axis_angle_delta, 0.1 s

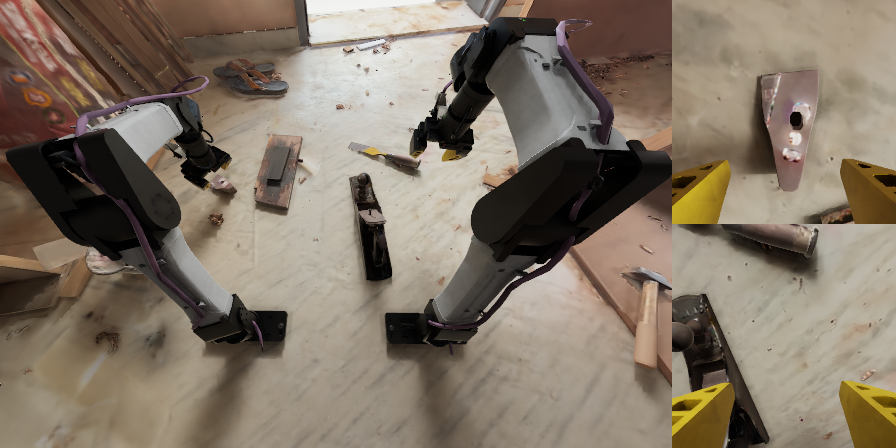R 419 -246 184, 10 0 -100, -12 -99 -1, 69. L 429 395 77, 11 26 -96, 90 -44 -1, 72. Camera 53 1 570, 39 1 -92, 1 -100 0

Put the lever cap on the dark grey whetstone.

right position: 0.0 0.0 0.0; gripper: 7.0
left position: 0.6 0.4 0.3; rotation: 0.80 -0.58 -0.18 2.4; gripper: 7.3
